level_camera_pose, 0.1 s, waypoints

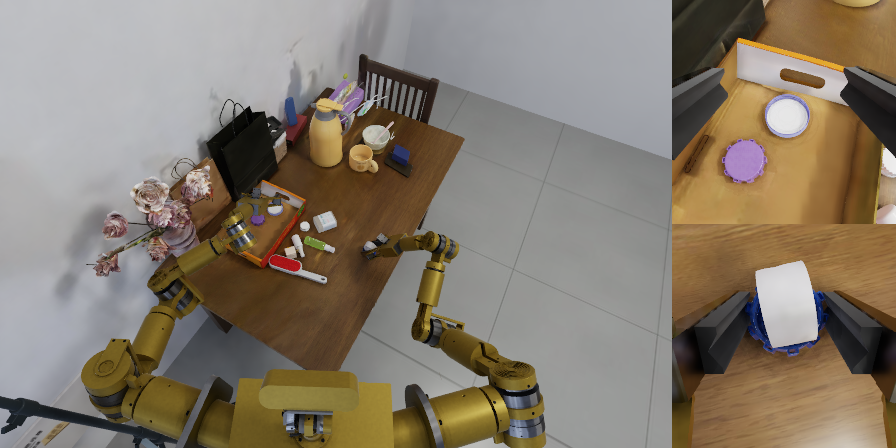R 143 1314 749, -42 82 39, 68 0 73, 51. L -261 1175 909, 11 64 76, 99 0 -14, 78. Camera 1334, 1 83 55, 100 -1 0
R536829437458582539568500573051 L435794477511564576599500486078

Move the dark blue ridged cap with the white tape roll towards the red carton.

R536828437458582539568500573038 L435794477510565576599500486080
